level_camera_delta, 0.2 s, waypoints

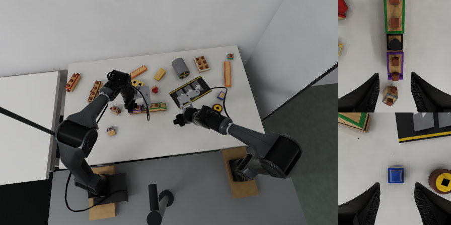R 66 837 300, -10 97 23, 92 0 39, 53. L -189 810 368, 0 100 0, 12 0 -99, 49. Camera 908, -2 93 37, 100 2 0

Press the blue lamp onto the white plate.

R498500502502500500499 L500500500500500500499
